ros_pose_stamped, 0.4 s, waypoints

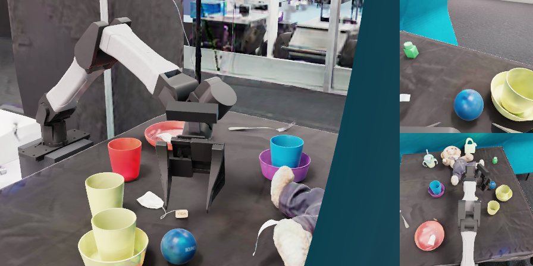R 571 -198 81, 38 -82 -43, -91 -42 2, 72. Camera 1081 -919 568, -52 77 -37, 83 56 0
pose: {position: {x: 0.5708, y: -0.1976, z: 0.0809}, orientation: {x: 0.715, y: -0.449, z: 0.449, w: 0.293}}
gripper: {position: 0.0724}

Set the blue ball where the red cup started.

pose: {position: {x: 0.6021, y: -0.2552, z: 0.0226}, orientation: {x: 0.715, y: -0.448, z: 0.450, w: 0.292}}
gripper: {position: 0.0736}
